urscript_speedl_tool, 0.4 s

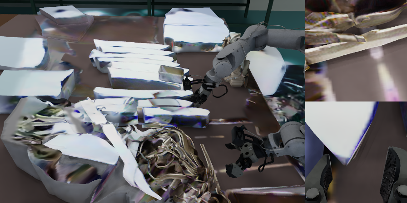R 213 798 1130, -44 90 0, 2 1 100, 50. L 270 751 712, -81 56 16, 18 -2 98, 121. Camera 864, 0 57 82, 100 0 0

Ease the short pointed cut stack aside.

speedl(in_tool([-0.001, 0.028, 0.000, 0.00, 0.00, 0.00]), a=5) # right
rq_move(153) # right
speedl(in_tool([0.000, 0.000, 0.000, 0.00, 0.00, 0.00]), a=5) # left
rq_move(0) # left
